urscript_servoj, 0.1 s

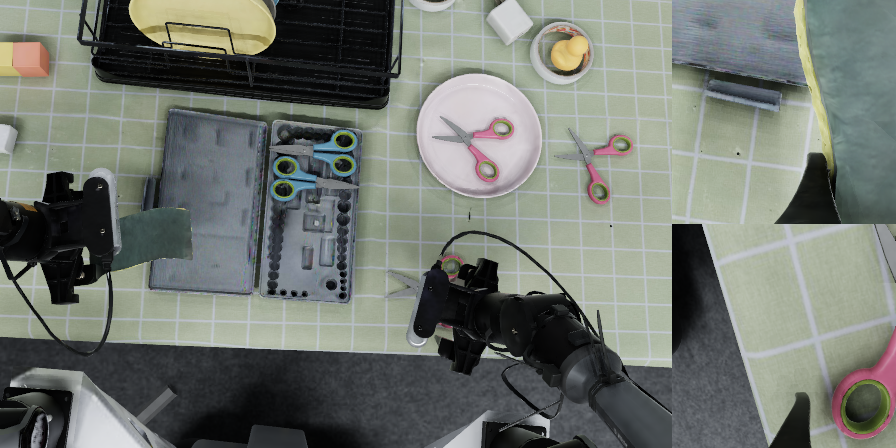R joints 21 85 -23 13 24 -70, 174 -211 34, 4 14 -99, 98 -21 1, 72. L joints 5 82 -35 -30 49 102, 218 235 97, 5 -35 -94, -98 -18 1, 53. Camera 144 17 864, 16 -7 -98, 8 -99 9
servoj([0.3719, 1.4902, -0.3939, 0.2289, 0.4274, -1.2187]) # right
rq_move(72) # right
servoj([0.0821, 1.4255, -0.6129, -0.5316, 0.8549, 1.7746]) # left
rq_move(120) # left

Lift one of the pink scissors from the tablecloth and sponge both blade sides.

servoj([0.4997, 1.5868, -0.5914, -0.0002, 0.5847, -1.1295]) # right
rq_move(66) # right
servoj([0.0760, 1.4267, -0.6134, -0.5256, 0.8521, 1.7614]) # left
rq_move(222) # left
